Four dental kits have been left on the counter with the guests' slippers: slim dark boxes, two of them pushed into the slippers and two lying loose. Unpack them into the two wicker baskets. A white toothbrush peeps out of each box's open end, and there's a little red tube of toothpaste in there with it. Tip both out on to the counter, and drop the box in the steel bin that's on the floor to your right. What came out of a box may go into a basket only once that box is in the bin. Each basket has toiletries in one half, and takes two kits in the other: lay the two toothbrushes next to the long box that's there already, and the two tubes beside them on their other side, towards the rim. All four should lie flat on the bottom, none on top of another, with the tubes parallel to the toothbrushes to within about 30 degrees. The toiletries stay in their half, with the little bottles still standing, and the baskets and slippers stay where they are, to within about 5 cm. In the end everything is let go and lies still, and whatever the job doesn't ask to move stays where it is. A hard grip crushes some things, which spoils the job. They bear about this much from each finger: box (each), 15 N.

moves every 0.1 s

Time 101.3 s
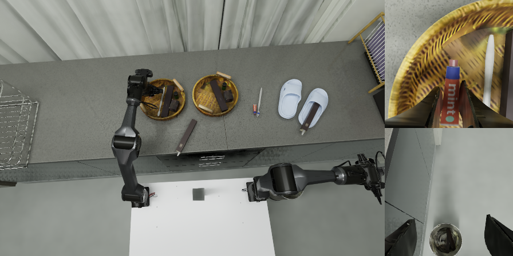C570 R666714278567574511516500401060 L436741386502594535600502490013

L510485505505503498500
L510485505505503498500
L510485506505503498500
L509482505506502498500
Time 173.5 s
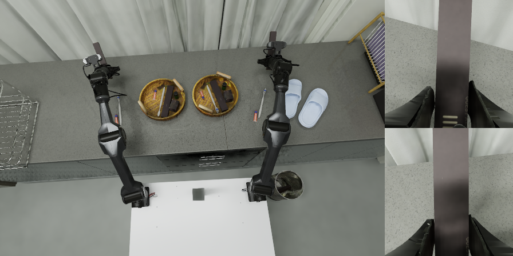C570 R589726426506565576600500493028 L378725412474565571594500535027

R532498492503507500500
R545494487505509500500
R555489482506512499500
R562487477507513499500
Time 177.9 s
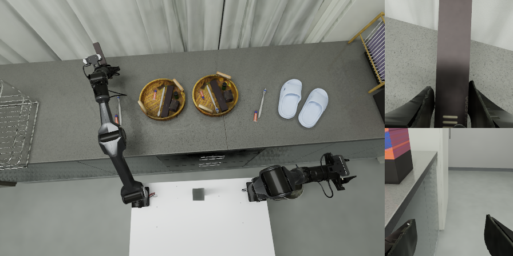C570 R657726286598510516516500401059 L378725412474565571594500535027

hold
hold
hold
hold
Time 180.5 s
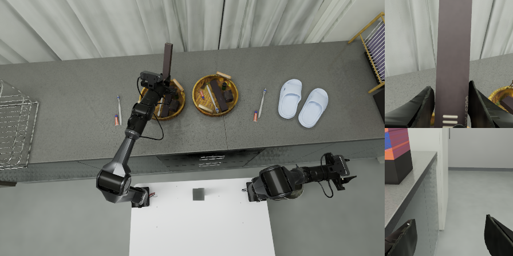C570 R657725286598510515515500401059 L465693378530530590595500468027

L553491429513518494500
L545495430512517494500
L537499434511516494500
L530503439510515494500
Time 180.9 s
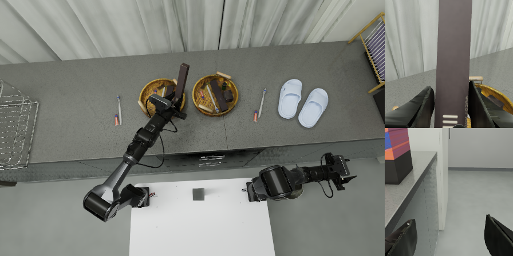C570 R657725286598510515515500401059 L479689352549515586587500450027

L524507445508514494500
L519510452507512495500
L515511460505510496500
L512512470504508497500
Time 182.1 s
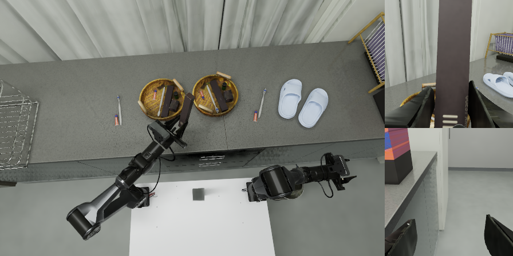C570 R657725286598510515515500401059 L485689328565499576576500435027

L509512507
L506510506
L503506504
L501502501
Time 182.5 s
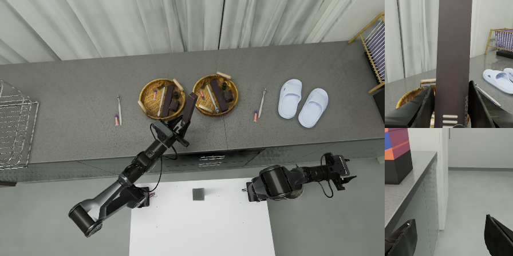C570 R657725286598510515515500401059 L487691330565501576576500435027

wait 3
R500499502500499500500
R500498509500497501500
R500497521501494501500
R500494535501490502500
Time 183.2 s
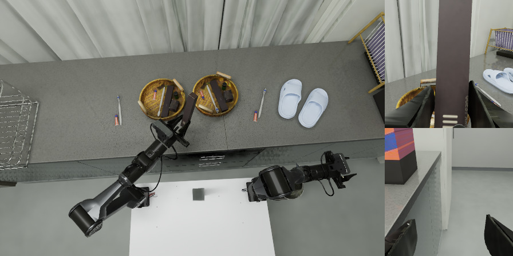C570 R657724289598511519519501402059 L487692330565501576576500435027

R498492547501486503500
R494491558502483504500
R487489569502480505500
R478486578502477506500
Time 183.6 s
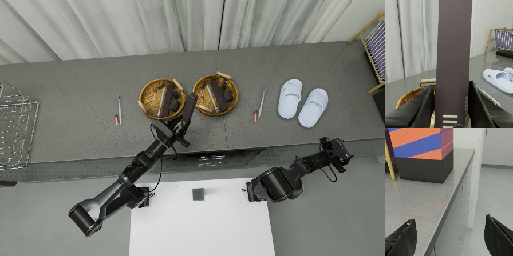C570 R654721310591514539539503408059 L487692330565501576576500435027

R468483585503474507500
R456480589502472508500
R442478591502469509500
R427476590501467510500
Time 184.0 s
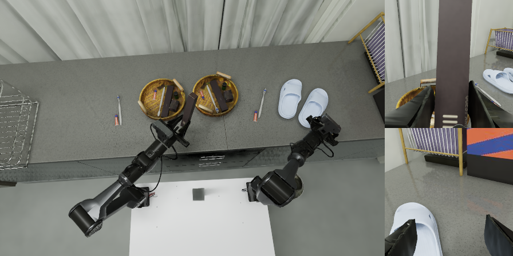C570 R638714339572520567567509426059 L487692330565501576576500435027

R412474585500465510500
R398472578499464510500
R386470566499463510500
R376468552498462510500
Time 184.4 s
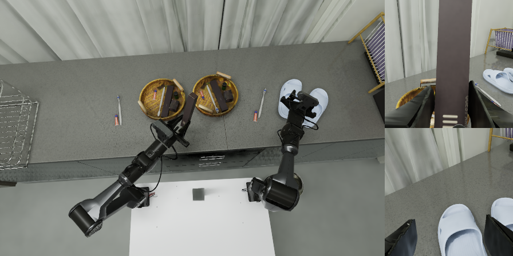C570 R603705365535526590590517460059 L487692330565501576576500435027

R369467535497461509500
R365466517496460508500
R366466499495460508500
R370466483494460507500
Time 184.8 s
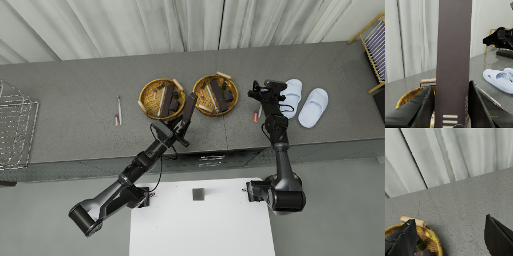C570 R559693370489531594597524503059 L487692330565501576576500435027

R377467468494461506500
R386468455495462504500
R399470445495464504500
R412473440495467503500
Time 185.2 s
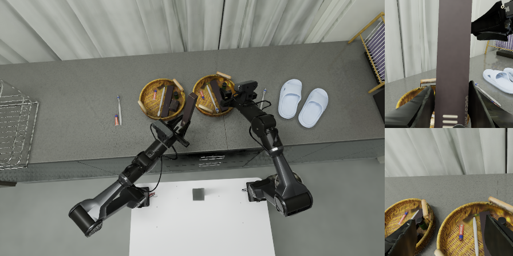C570 R522682356450534580586529541059 L487692330565501576576500435027

R426475438495469502500
R439479439495472502500
R452483443495476501500
R464486451496480501500
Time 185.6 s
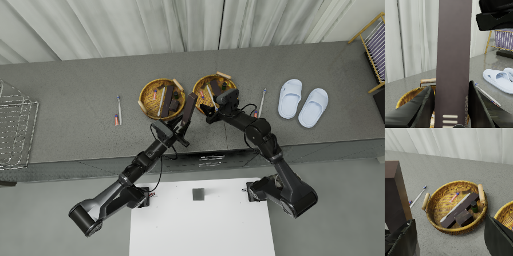C570 R503674337429536561570530564059 L487692330565501576576500435027

R474490461496485501500
R483495474496490501500
R490499485496494501500
R495501493497497501500
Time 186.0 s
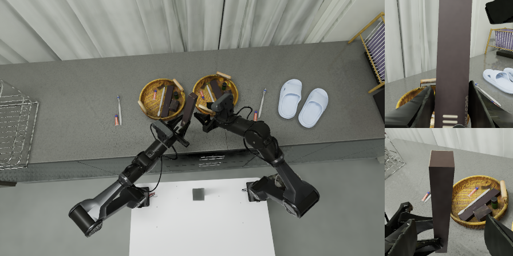C570 R499672329423537553564531571059 L487692330565501576576500435027

R497501496497498501500
R497501496497499501500
R497501496497499501500
R497502497497499501500
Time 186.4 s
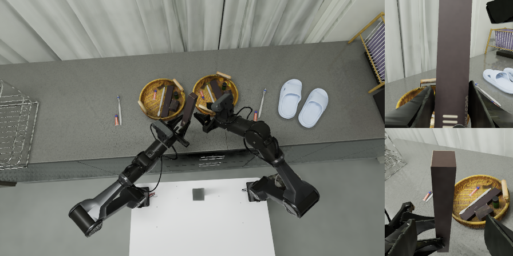C570 R499672329423537553563532571059 L487692330565501576576500435027

R498502498
R498502498
R498501499
hold
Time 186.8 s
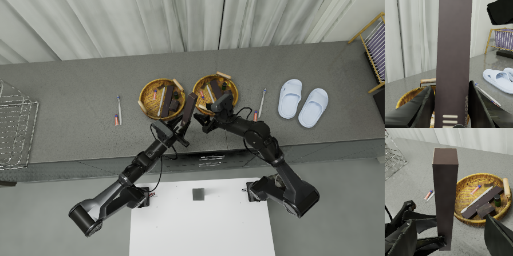C570 R498672328423537552563533571059 L487692330565501576576500435027

hold
hold
R491503504500500501477
R484505507500500501477
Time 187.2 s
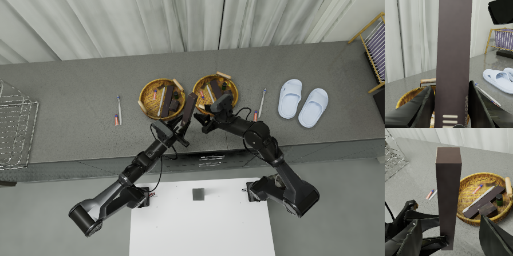C570 R497672328422537551562534571044 L487692330565501576576500435027

R481506510500500501487
R487504511
R491502511
R492500511503501500500
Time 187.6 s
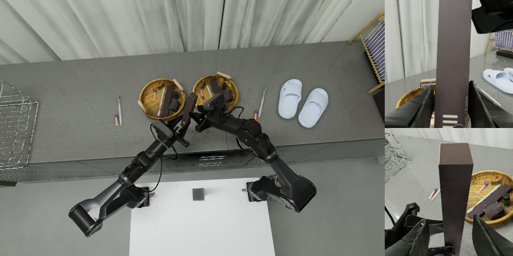C570 R492675330422538549562536570037 L487692330565501576576500435027

R493500510503501500500
R493500510503502500500
R494500509503502500500
R494499509503502500500
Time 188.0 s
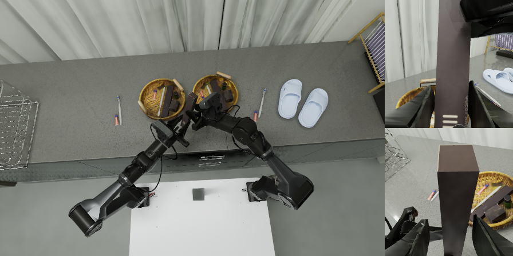C570 R489676332422539549562535570037 L487692330565501576576500435027

R495499509503501500500
R497498507503501500500
R499497506504501500500
R500495504504501501500
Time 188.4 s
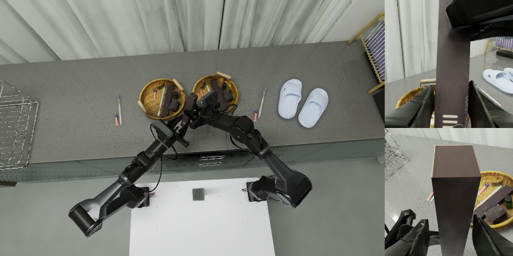C570 R487677333422539549562535570037 L487692330565501576576500435027

R501495503504501501500
R501495503504501500500
R502496503503501500500
R502497502
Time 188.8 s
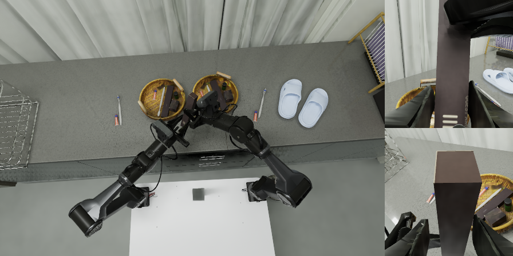C570 R487676333422538550562535570037 L487692330565501576576500435027

R501498502
R501498501
hold
hold
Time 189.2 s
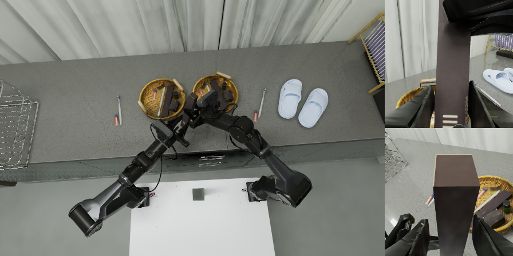C570 R487676334422537551563534570037 L487692330565501576576500435027

hold
R500500500500500500495
R500500500500500500495
R500500500500500500495
R500500500500500500495
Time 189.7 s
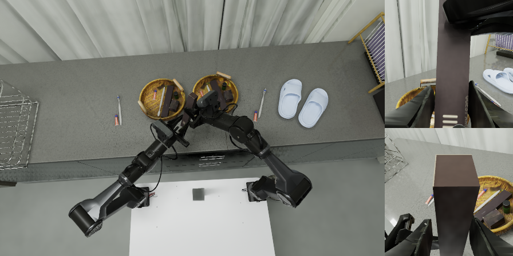C570 R487676334422537551563534570031 L487692330565501576576500435027

R500500500500500500495
R500500499500500500495
R500500500500500500495
R500500500500500500495
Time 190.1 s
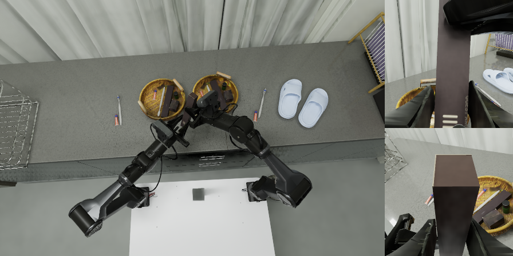C570 R487676334423537551563533570024 L487692330565501576576500435027

R500499499500500500495
R500500499500500500495
R501499500500500500495
R500499500500500500495
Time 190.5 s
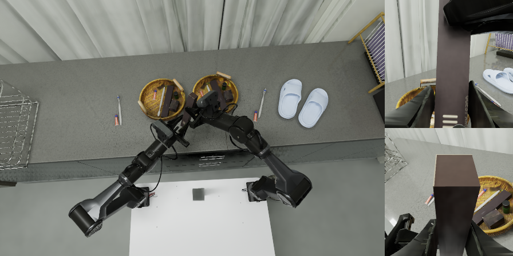C570 R487676334423537551563533570021 L487692330565501576576500435027

R500500500500500500495
R500500500500500500508
hold
hold
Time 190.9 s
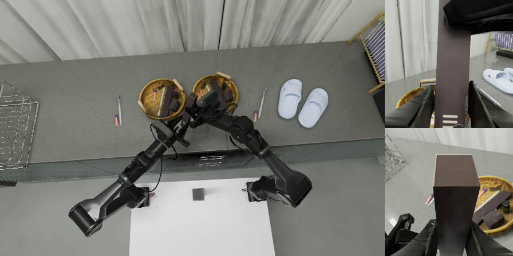C570 R487676334423537551563533570021 L487692330565501576576500435027

hold
L500500500500500500536
L500500500500500500536
L500500500500500500524
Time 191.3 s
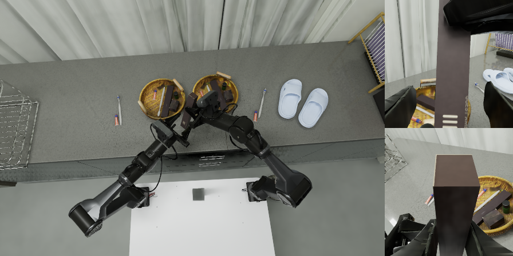C570 R487676334423537551563533570021 L487692330565501576576500435060

L500500501500500500505
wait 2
R502500501
R506502507500502500500
R513504515500505499500
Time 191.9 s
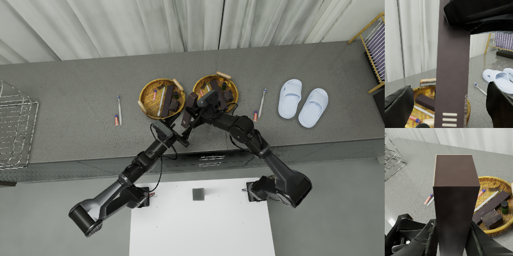C570 R488676335423537552563533570021 L487692330565501576576500435063

R522508524499509498500
R532512533499513497500
R542516540498516496500
R552520546498519494500
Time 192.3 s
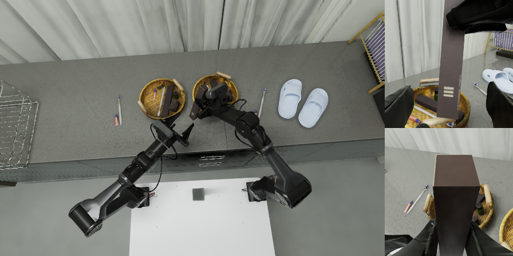C570 R499678345432539562573531560021 L487692330565501576576500435063

R562522548497521494500
R573526549496523493500
R583528547495525492500
R593530543495527492500
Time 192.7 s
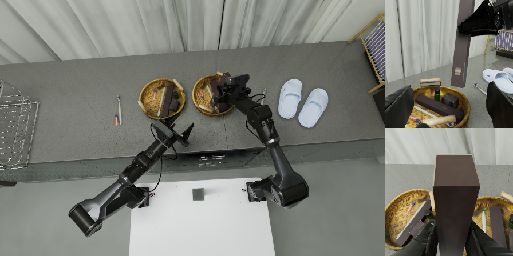C570 R523683362454543577589527537021 L487692330565501576576500435063

R603531536494529492500
R611532527493530492500
R618531517492531493500
R623531505492532494500
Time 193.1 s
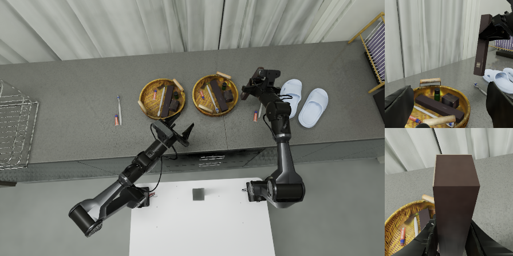C570 R559691372486550585598521503021 L487692330565501576576500435063

R626532492491532494500
R626532478490533495500
R624531465490533496500
R620531451489533498500
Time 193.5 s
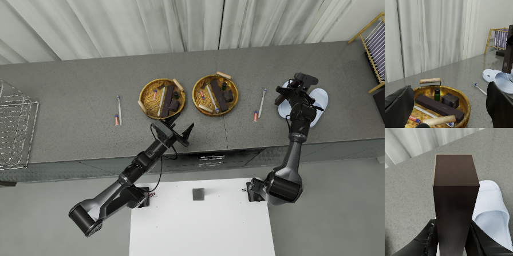C570 R601699366521556580592515465021 L487692330565501576576500435063

R614531439489533499500
R605531428489532500500
R594531419489531501500
R583530412490530502500
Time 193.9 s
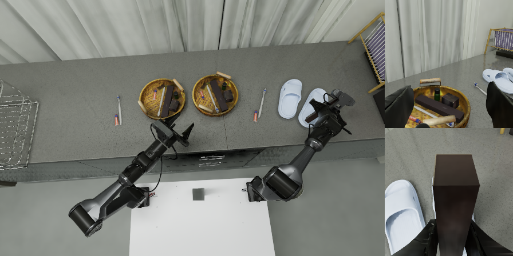C570 R636706344549562561573509432021 L487692330565501576576500435063

R571529407490529503500
R560528406491528504500
R548526407492526505500
R537525409492524506500
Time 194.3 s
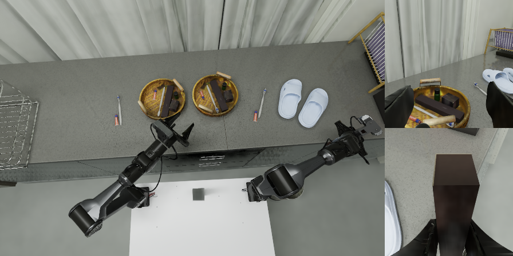C570 R658711315564566539548505412021 L487692330565501576576500435063

R527524414493522506500
R518524421494520507500
R511523429495518507500
R505522438496515507500
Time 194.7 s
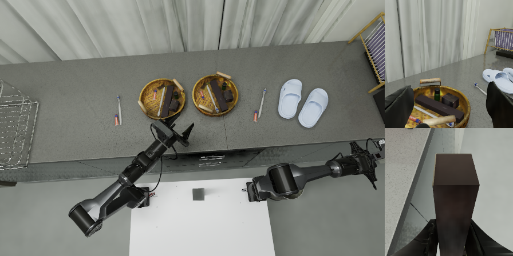C570 R666715291569569520526502404021 L487692330565501576576500435063

R501519449496512506500
R498517461497509506500
R497515475498506506500
R496513486498503505500
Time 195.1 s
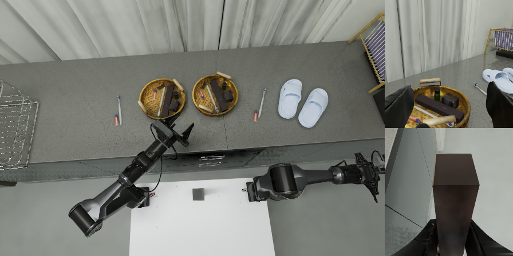C570 R667717280570570512517501401021 L487692330565501576576500435063

R495512492498501505500
R495512495499501505500
R495512495499501505500
R495512495499501505500
R495511495499501505500
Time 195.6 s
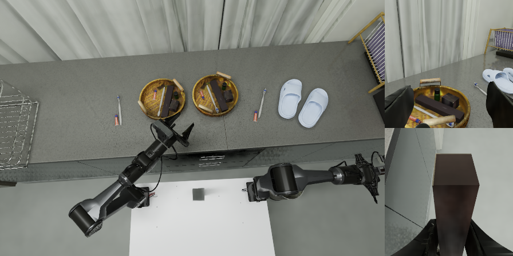C570 R667718279569571511516500401021 L487692330565501576576500435063

R495509496499500504500
R497506498
R498504499
hold
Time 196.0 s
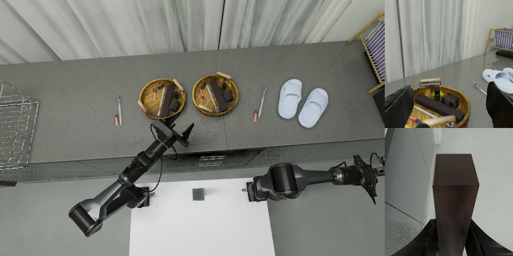C570 R666720278567573511516500401021 L487692330565501576576500435063

hold
hold
hold
R500499501500500500539
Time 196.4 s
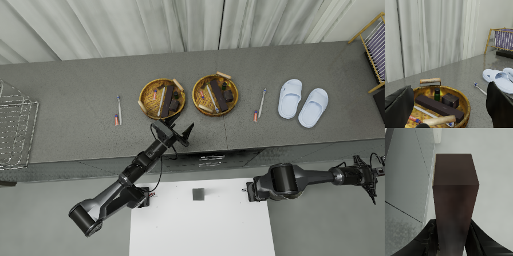C570 R666720278567574511516499401027 L487692330565501576576500435063

R500499501500500500539
R500499501500500500527
R500499501500500500508
hold
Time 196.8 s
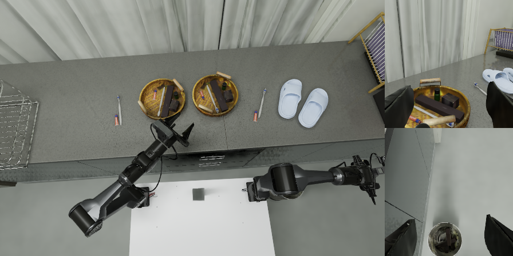C570 R666720278567574511516500401060 L487692330565501576576500435063

hold
hold
hold
hold
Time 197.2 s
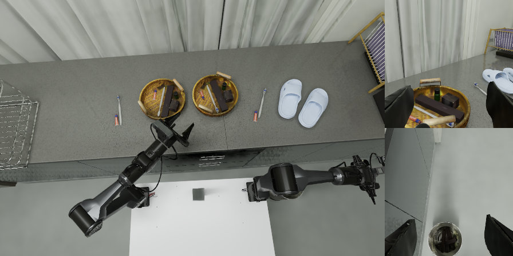C570 R666720278567574511516500401060 L487692330565501576576500435063

hold
hold
hold
hold
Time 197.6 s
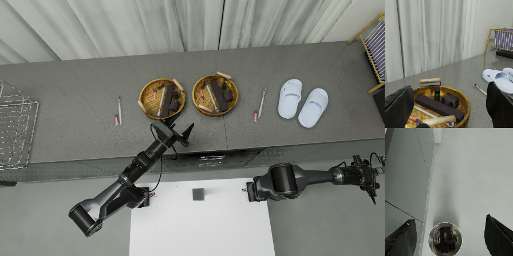C570 R666720278567574511516500401060 L487691330565501576576500435063

hold
L499500502499499501500
L497502510498497502500
L494506521495494505500
L488512534491491508500
L481517544488488510500
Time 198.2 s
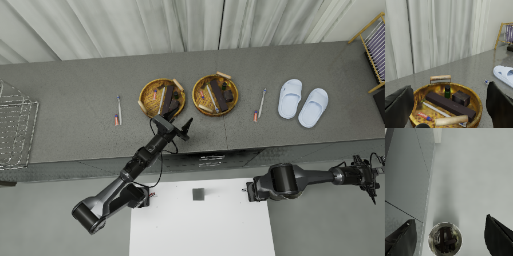C570 R666720278567574511516500401060 L484693338559508580580501440063

L473522552485486512500
L464525557482484512500
L454528559480482513500
L444531559478481513500
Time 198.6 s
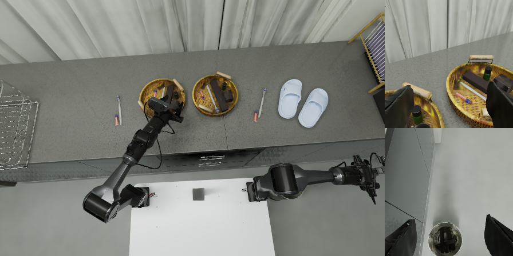C570 R666720278567574511516500401060 L471701357540531586590502457063

L434533555476480512500
L424535549474479511500
L416535541473479509500
L410534531473479507500
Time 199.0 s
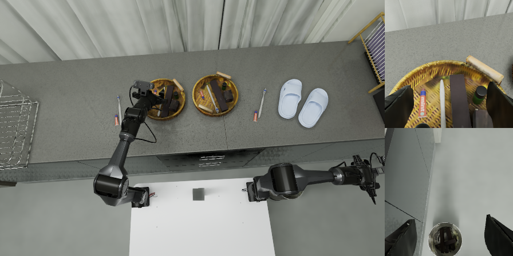C570 R666720278567574511516500401060 L445713375515558580598502481063

L408533520473480505500
L410531508473481503500
L414528497474483501500
L421524488475484499500
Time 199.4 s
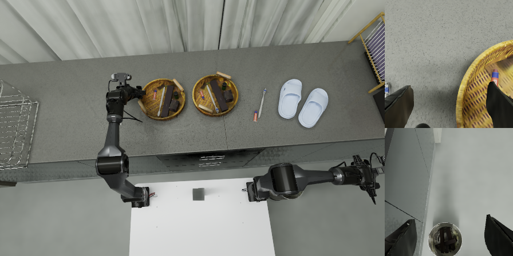C570 R666720278567574511516500401060 L414725381496578562600503503063

L430520481478486498500
L441515476480488497500
L454510474483490496500
L468505474486493496500
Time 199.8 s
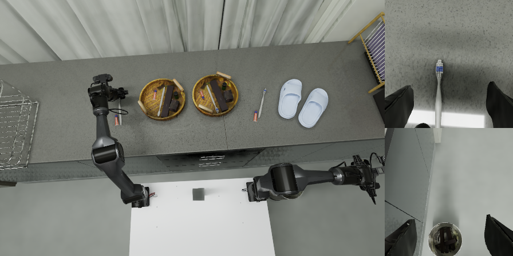C570 R666720278567574511516500401060 L392733378490589545598502519063

L483499477490496497500
L497494480494499497500
L505491483496501498500
L508489484497501498500
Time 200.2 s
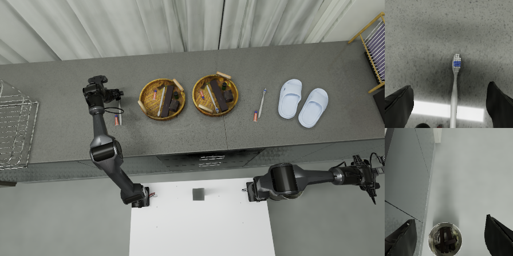C570 R666720278567574511516500401060 L387735376489590541598502522063

L509489484497501498500
L508489484497501498500
L508489484497501498500
L508490486497501498500
